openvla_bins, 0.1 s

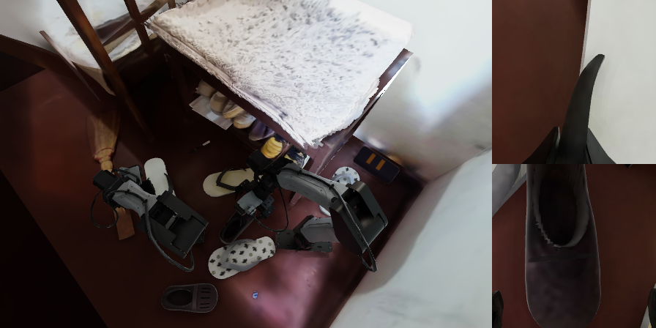R 5 156 814, -46 64 61, -72 -68 16, 98. L -377 106 862, -8 5 100, 93 -37 9, 15. Camera 871, 2 -47 -88

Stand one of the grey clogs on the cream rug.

127 132 134 123 131 123 254 128 128 128 128 128 128 0
